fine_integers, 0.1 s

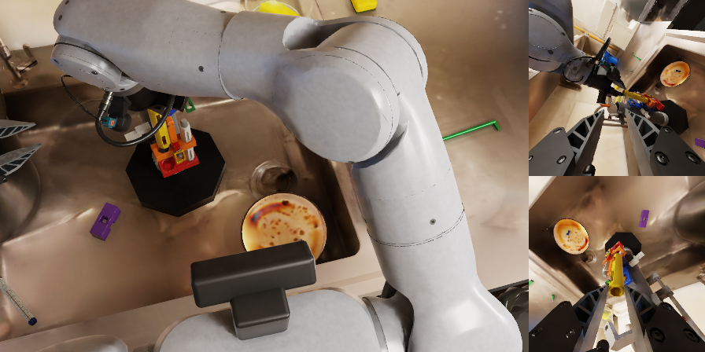R 431 92 385, 25 -9 -96, 50 87 5, 22. L 357 250 479, 41 -86 -31, -48 8 -87, 30. Camera -71 19 1115, 43 -9 -90, -21 -98 0
43134,9172,38486,7522,27764,-349,2181,35669,24987,47942,-10515,22969,-18334,3031

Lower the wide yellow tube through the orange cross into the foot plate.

43149,9271,37991,7469,27809,-432,0,35673,24982,47962,-10530,22952,-18343,3037
